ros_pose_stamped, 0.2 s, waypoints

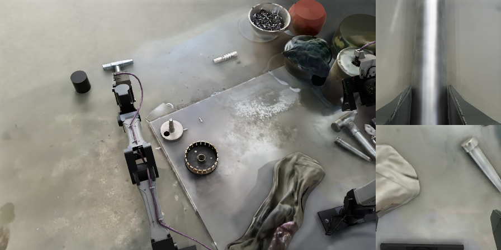R 279 -373 307, 46 2 -89, 1 -100 -2, 87. L 750 370 10, 96 4 -28, 3 -100 -3, 25. Camera -193 311 1219, 50 -13 -86, -24 -97 0
right_pose: {position: {x: 0.2794, y: -0.3726, z: 0.3069}, orientation: {x: -0.971, y: -0.004, z: -0.239, w: 0.009}}
right_gripper: {position: 0.0870}
left_pose: {position: {x: 0.7505, y: 0.3704, z: 0.0095}, orientation: {x: -0.801, y: -0.004, z: -0.598, w: 0.024}}
left_gripper: {position: 0.0251}

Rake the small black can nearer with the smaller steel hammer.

right_pose: {position: {x: 0.2795, y: -0.3726, z: 0.3070}, orientation: {x: -0.971, y: -0.004, z: -0.239, w: 0.009}}
left_pose: {position: {x: 0.7517, y: 0.3891, z: 0.0005}, orientation: {x: -0.800, y: -0.017, z: -0.599, w: 0.033}}
left_gripper: {position: 0.0000}
